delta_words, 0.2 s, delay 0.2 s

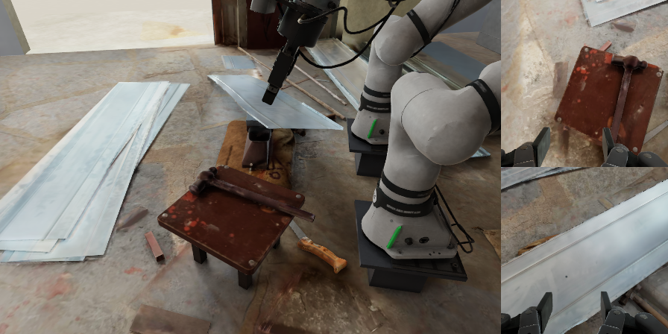R 107 323 1230, -31 95 4, 30 6 95, 55. L 38 295 628, -38 92 -11, 20 20 96, 59. Camera 829, -1 60 80, 100 1 0

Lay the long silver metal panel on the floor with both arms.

R down 39 away 41 tipnear 8 cw 9 tipright 9 close 3 L right 47 down 12 away 41 tipnear 13 cw 5 tipright 4 close 7
